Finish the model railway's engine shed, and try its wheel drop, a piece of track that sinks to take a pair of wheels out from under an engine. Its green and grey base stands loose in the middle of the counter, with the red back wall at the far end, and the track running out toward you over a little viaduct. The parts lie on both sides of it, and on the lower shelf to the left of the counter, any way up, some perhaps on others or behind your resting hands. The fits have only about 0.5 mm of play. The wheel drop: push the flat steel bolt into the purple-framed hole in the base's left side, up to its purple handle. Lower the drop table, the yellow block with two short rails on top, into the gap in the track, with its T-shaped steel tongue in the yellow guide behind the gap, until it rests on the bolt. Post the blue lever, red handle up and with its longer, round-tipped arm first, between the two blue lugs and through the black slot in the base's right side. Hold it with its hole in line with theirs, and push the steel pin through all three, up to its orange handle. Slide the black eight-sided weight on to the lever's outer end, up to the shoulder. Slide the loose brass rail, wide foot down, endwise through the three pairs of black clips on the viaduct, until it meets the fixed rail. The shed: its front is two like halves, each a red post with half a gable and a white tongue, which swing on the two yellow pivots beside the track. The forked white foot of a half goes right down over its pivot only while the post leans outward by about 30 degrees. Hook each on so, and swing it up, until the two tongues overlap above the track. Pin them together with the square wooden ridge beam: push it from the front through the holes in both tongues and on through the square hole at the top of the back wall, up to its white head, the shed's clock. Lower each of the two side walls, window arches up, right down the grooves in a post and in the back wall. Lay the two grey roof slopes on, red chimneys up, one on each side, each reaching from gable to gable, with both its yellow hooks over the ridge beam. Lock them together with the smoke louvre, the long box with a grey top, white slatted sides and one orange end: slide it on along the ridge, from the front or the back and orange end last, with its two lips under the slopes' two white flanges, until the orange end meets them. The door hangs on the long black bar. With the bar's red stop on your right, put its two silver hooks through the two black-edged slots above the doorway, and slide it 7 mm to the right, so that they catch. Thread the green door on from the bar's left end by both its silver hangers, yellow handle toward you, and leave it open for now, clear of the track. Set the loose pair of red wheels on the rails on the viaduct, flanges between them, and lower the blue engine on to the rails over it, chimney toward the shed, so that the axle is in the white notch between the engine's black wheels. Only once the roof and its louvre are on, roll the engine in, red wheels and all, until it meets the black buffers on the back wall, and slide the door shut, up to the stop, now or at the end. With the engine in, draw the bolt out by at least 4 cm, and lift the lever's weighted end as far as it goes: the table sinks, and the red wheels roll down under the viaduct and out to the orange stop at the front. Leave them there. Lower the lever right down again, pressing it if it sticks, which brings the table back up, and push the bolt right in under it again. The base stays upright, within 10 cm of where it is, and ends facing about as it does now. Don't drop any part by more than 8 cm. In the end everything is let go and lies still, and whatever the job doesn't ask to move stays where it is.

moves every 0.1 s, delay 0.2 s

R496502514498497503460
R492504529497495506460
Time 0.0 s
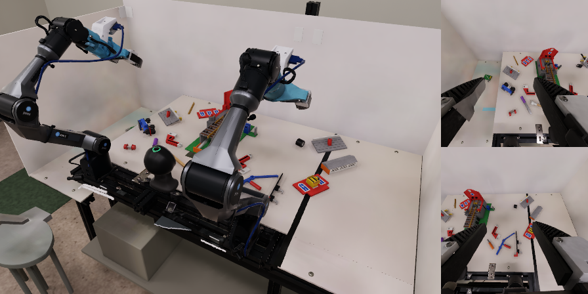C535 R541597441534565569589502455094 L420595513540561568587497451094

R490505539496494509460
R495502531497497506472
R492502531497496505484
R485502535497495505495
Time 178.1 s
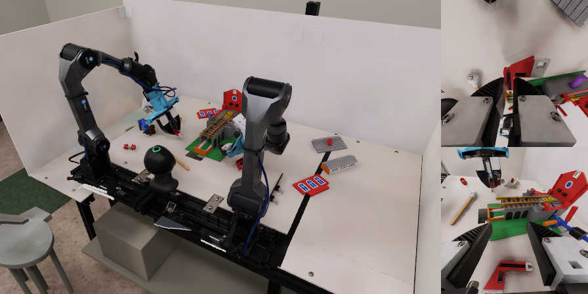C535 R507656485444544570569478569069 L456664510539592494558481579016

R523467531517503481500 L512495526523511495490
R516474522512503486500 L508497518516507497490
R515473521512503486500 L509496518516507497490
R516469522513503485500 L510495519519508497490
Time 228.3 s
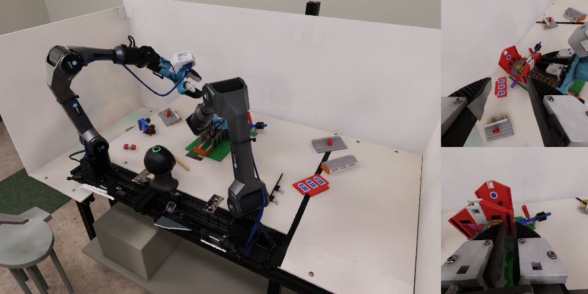C535 R511650515547535581586505449016 L481625528573559535516535408069

hold
hold
hold
hold
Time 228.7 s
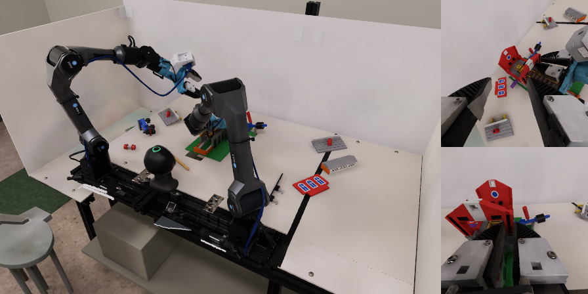C535 R511650516548534581586499449016 L481625528573559535516535408069

R499501500499500500514 L490505489500506505460
R500501500499500500513 L481510478500511510460
R500501500500500500510 L483509479500510510474
R501499489 L480514473499512511492
R496496480 L477519469499513512500
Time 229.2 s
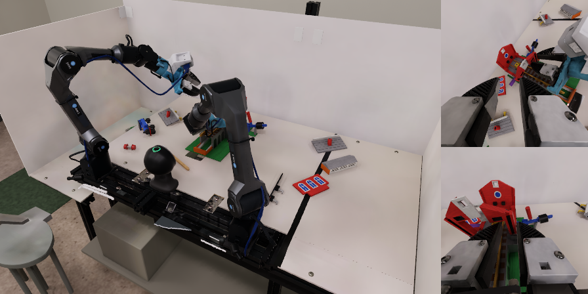C535 R509650517547534581586500450027 L479625526572562531509536407034

R495495480 L479518472499512511500
R495487477500501500540 L479521470498513511500
R500480475500502500540 L477524468497514512500
R507482476500504499528 L480522471497512511500
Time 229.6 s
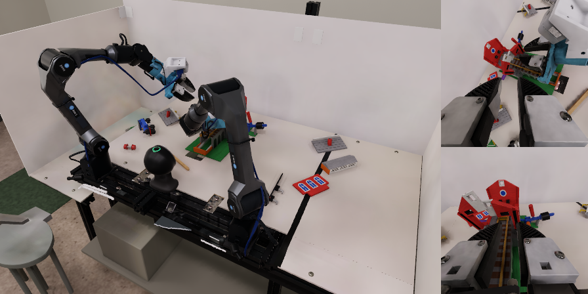C535 R504649514544534583588500453028 L474628518569569523495536407029

R512478488502500501508 L480524469496513512500
R516475498504496503500 L479525467496515512500
R516479501504496503500 L481523471497513510500
R514476505505494505500 L480525469496514511500
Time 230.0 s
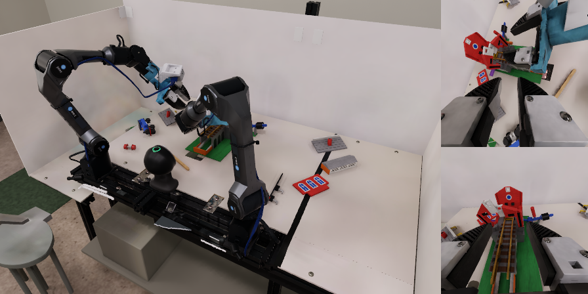C535 R499641509539534586590505457069 L468634509563577511478531407029

R512473507505492508500 L479527467495515513500
R513480505504494506500 L483522473496513511500
R510476506504492507500 L482524471496515512500
R506473507505490508500 L481528470496517513500
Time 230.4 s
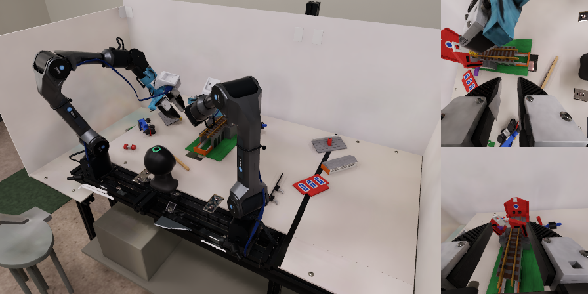C535 R499632513525531592594515469069 L462640501556583500463525411029

R499470511504487509500 L479532468495519515500
R494469513504487509500 L478533469494520516500
R497478510503491506500 L483525476495515512500
R505488504502497503500 L483524479496515512500
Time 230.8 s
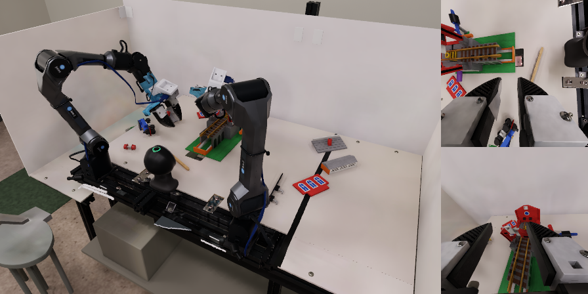C535 R496623516507529596595526485069 L458647494546589491447519418029

R511495500 L484524480496515512500
R514497500501504501500 L484522482496514511500
R515497500501505501500 L487522484497511509500
R515497500501505501500 L490521486497508507500
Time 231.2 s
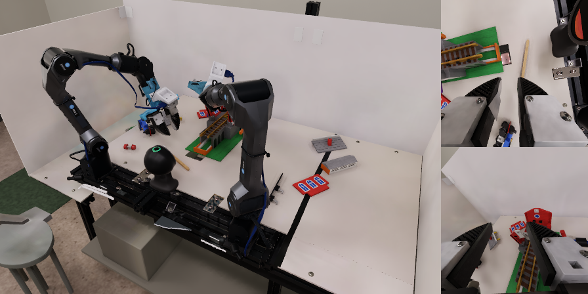C535 R492620518498528596595529494069 L455652489535592483434511426029

R514497500501504501500 L492520488498506506500
R511498500501503500500 L494518491498505505500
R507500499 L495516492499504504500
R503502499 L495515493499504504500
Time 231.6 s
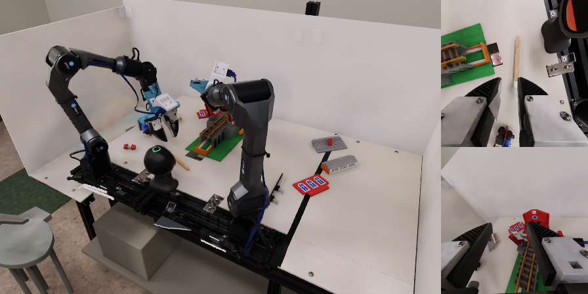C535 R494619518499527596595530492069 L454656486528593478428505430029

R500502499 L495515493499504504500
L495515493499504504500
L494512494499503503500
L494509494499503503500
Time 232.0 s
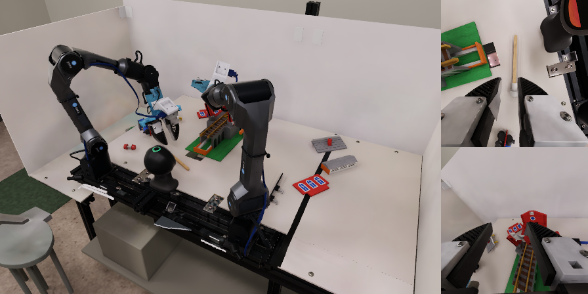C535 R496619518501526596595530491069 L454660485526594477426504432029

L494508495499502503500
L495507495499502503500
L495507495499502503500
L494507495499502503500
L495506497
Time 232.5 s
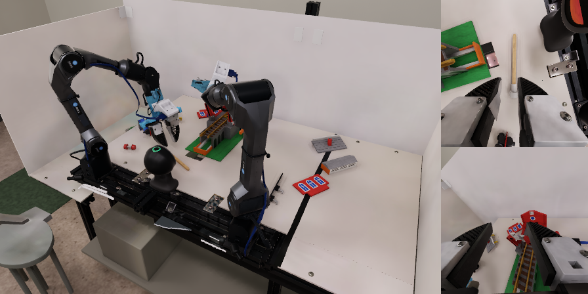C535 R496619518501526596595530491069 L454661485525594477426504433029

L497503498
L498501499
hold
hold
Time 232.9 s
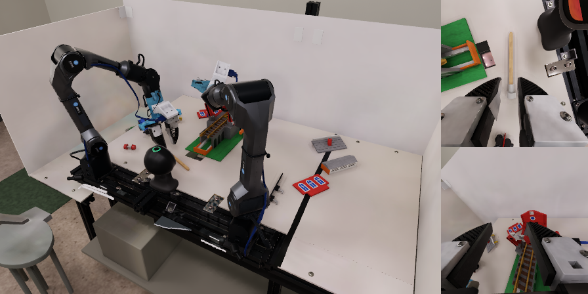C535 R496619518501527596595530491069 L453662484523594476425502434029

L502508498
L503515496
L504518496500500499500
L505515496
L506511497
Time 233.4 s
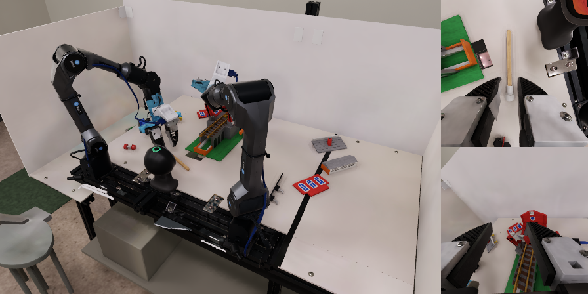C535 R496619518501527596595530491069 L452665483522595476424501435029

L506509497
L505508497
L504507497
L504507497
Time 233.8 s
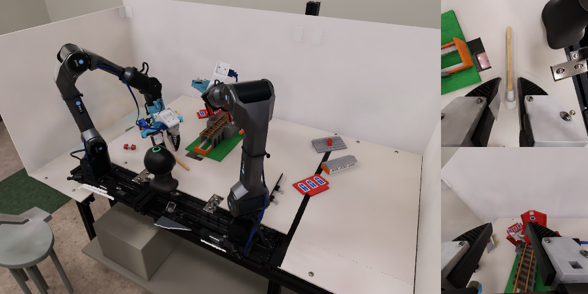C535 R496619518501527596595530491069 L453669483523595477424502435029

L504507497
L503505497
L502502498
L502500498
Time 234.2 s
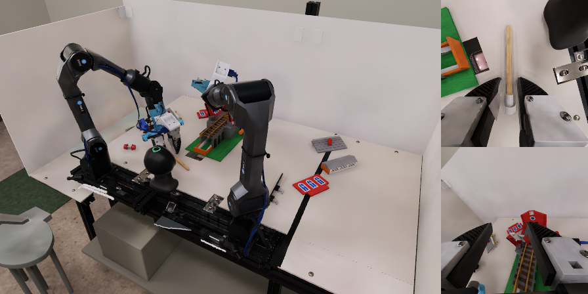C535 R496619518501527596595530491069 L454672482523595477424502435029

L502499499
L502500499
L502500498
L501499499
hold
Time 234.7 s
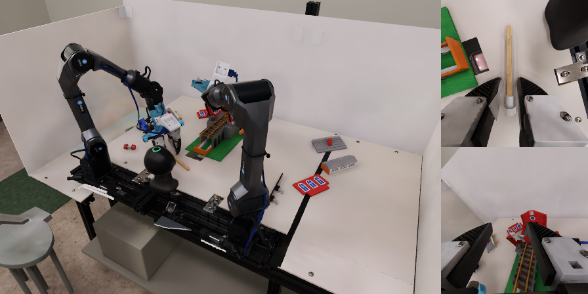C535 R496619518501527596595530491069 L454673482523594477424502435029

hold
hold
L500500500500500499471
L500500500500500499471
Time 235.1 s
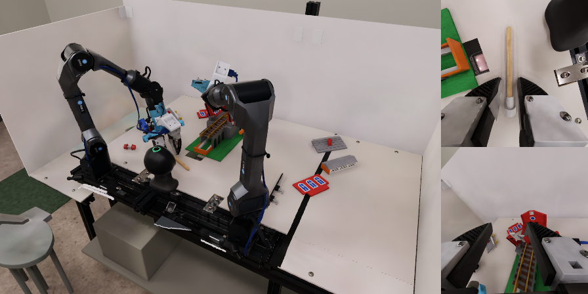C535 R496619518501527596595530491069 L455673481523594476425502434029

L500500501501500500485
L500500501501499500493
L500499501500499500493
L500500501500500500493
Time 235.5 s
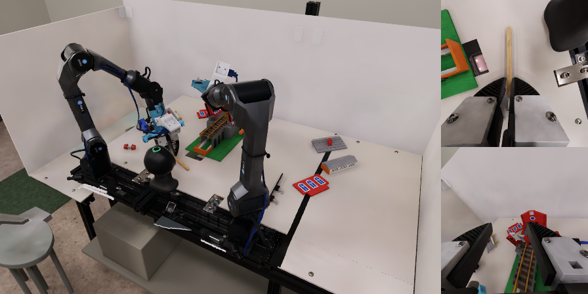C535 R496619518501527596595530491069 L455673481524594476424502435008

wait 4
L500488501
L500477501
L502468509501492496493
L504464517500485493493
L506468524500479492493
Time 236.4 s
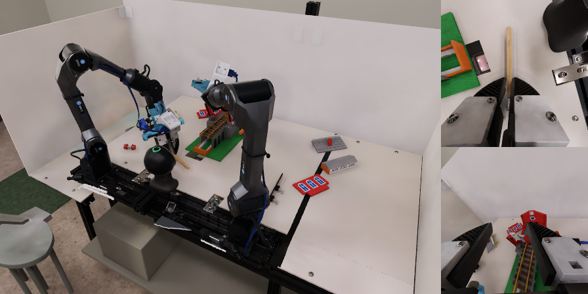C535 R496619518501527596595530491069 L455670482524594477425503434008

L509472526500477491493
L511474527500476490493
L512474529501476490493
L514472532501476489493
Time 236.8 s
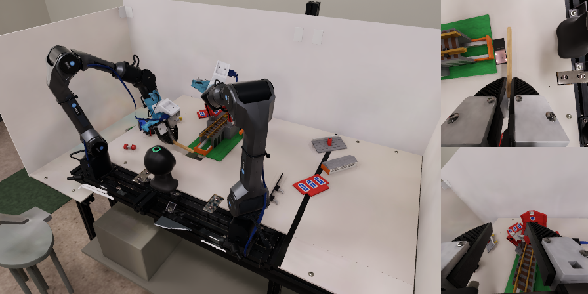C535 R496619518501527596595530491069 L456661489535592484441509419008

L515471534502475489493
L514470535502475489493
L514469536501475488493
L513467536501475488493
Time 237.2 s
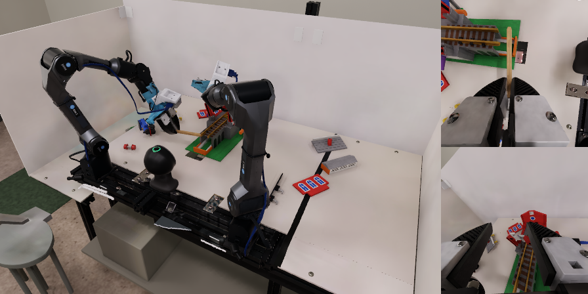C535 R496619518501527596595530491069 L458656497545589494462513408008

L513466536501475487493
L512465536501476487493
L511464537500476486493
L510463537500476486493
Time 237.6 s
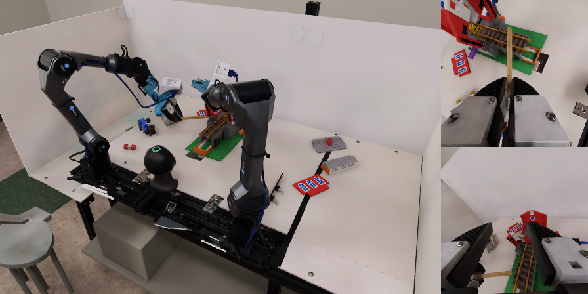C535 R496619518501527596595530491069 L461648507554584508490516402008

L510463537500476485493
L509462537500477485493
L508461538500477484493
L507460538500478483493
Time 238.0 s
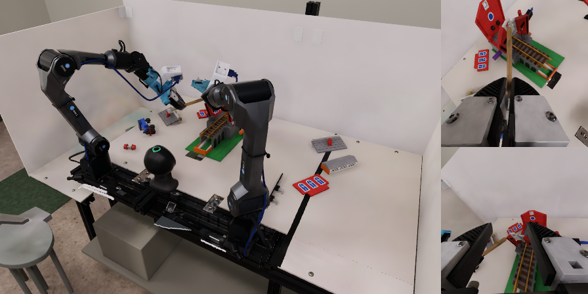C535 R496619518501527596595530491069 L464639520560576523521514403008

L506460538499478483493
L504461538499478483493
L504462539498478483493
L502464540498479482492
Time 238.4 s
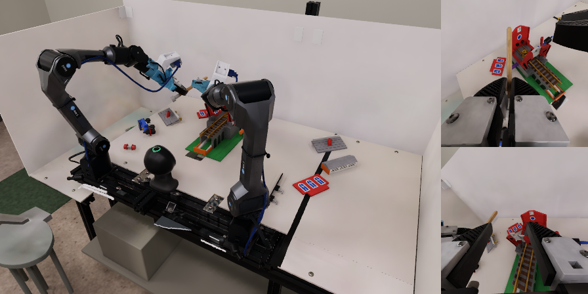C535 R496619518501527596595530491069 L466629531564567538545507411008

L500464541499480482493
R488494507504499503470 L498468537500482484492
R477488515508499506470 L498471533500484485492
R467482521512498508482 L498473531500486486492
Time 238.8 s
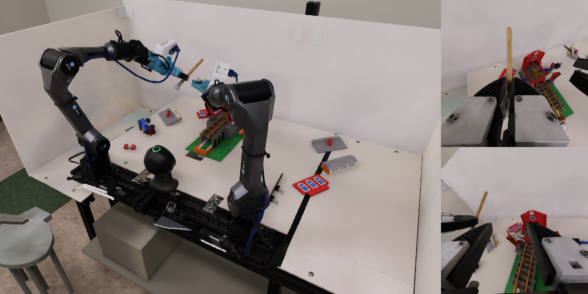C535 R496619518501526596595530491063 L466619542565557551564495424008

R474486516509498505500 L499479522500490490492
R471489515510497506500 L497480523500490490492
R466492516511496507500 L495479527500489489492
R460492518512495509500 L494478531501488489492
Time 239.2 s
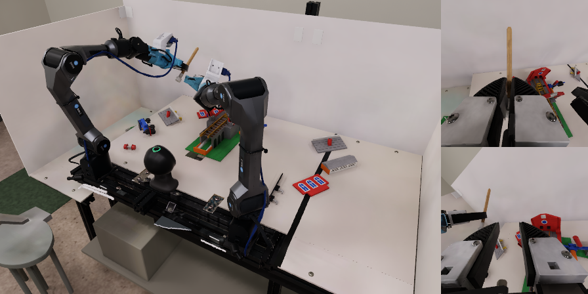C535 R488615523499517599593537495039 L465614550563550559574486434008

R456495519512494509500 L495481524502490491492
R457497519512493510500 L498485514502494494492
R461499517511494510500 L499489507502497497492
R471499512508495507500 L501491505
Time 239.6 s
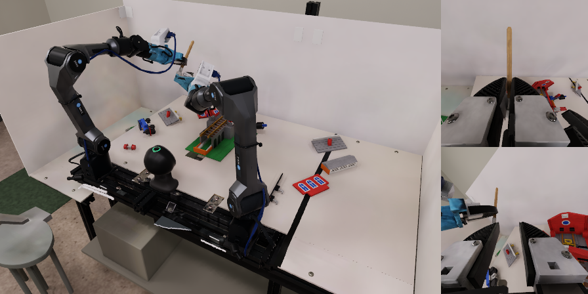C535 R478614528494507600590544502039 L463611557561546565579479442009

R477499513507496506500 L501491505
R481498513506496506500 L501491504
R483498513505496507500 L501492503
R484499511504496506500 L501495502
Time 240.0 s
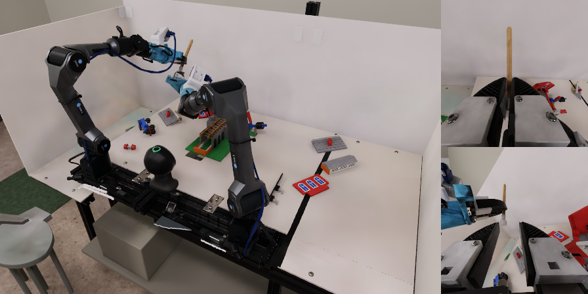C535 R468616534489497599585552511039 L463610558560545566579477444009

R486499510504497504500 L501498501
R488499508504497503500
R489499507503497503500
R489499507503498503500
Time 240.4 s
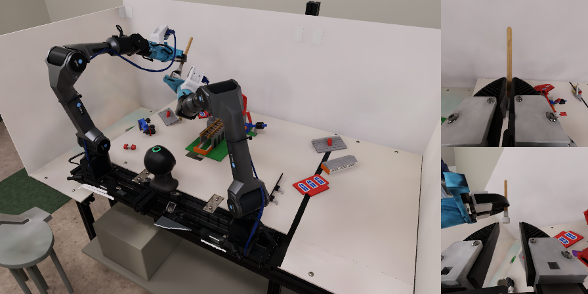C535 R464616537487493599581556515039 L463608559560543568580478444009

R490499507503498503500
R492499506503498503500
R493499503502498502500
R494498501
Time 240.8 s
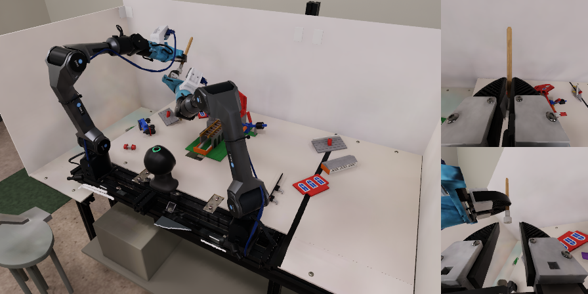C535 R462617540486490599580558517039 L463608559560543568580478444009

R496497501
R496497501
R496497501
R497498500
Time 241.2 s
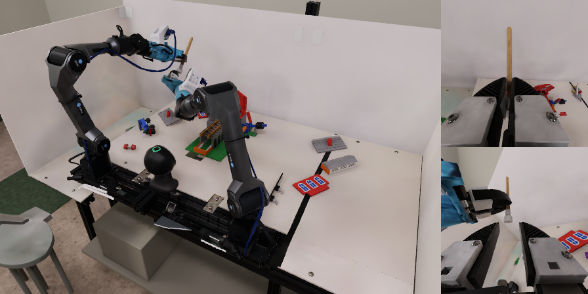C535 R461617540485490598579559518039 L463608559560543567580478444009

R497500500
hold
hold
hold
